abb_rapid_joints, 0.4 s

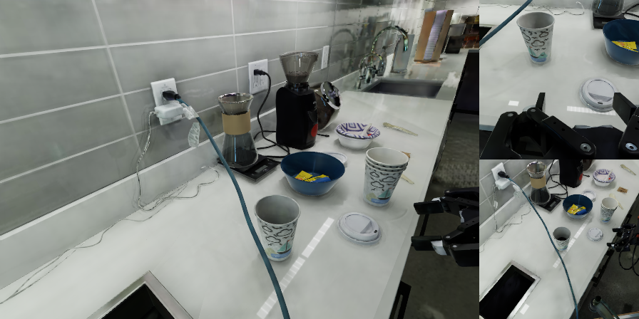R joints 64 -38 -57 -166 103 166 27, 390 156 116, 48 71 -52, 83 -56 0, 88. Camera 99 425 418, 88 4 -48, 1 -100 -7
MoveAbsJ [63.7,-37.5,-57.2,-165.7,103.2,166.2,26.5], vmax, fine, tool0;
g_MoveTo 88.2;

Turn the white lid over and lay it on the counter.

MoveAbsJ [63.9,-36.9,-57.3,-165.5,103.5,165.9,26.4], vmax, fine, tool0;
g_MoveTo 88.0;
